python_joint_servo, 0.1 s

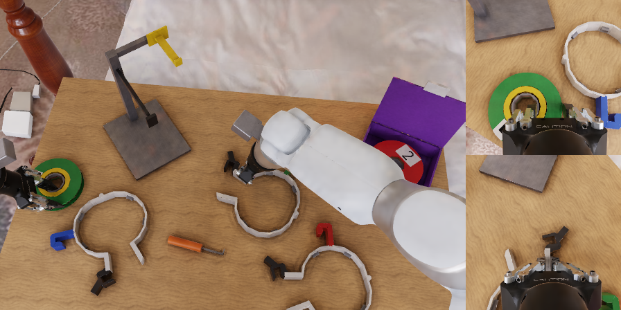R joints 41 80 -105 66 97 -33 -22, 616 16 120, 16 30 -94, 89 -45 1, 10. L joints 24 -19 9 -81 -16 29 68, 491 418 118, 22 -34 -91, -85 -53 0, 43. Camera 154 -41 1076, 47 8 -88, 16 -99 0
right.servo_j([0.723, 1.388, -1.832, 1.143, 1.688, -0.571, -0.388])
right.gripper.move(0.010)
left.servo_j([0.417, -0.335, 0.164, -1.407, -0.276, 0.505, 1.186])
left.gripper.move(0.043)

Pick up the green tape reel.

right.servo_j([0.724, 1.393, -1.841, 1.145, 1.689, -0.573, -0.383])
right.gripper.move(0.028)
left.servo_j([0.376, -0.309, 0.156, -1.431, -0.270, 0.537, 1.244])
left.gripper.move(0.000)
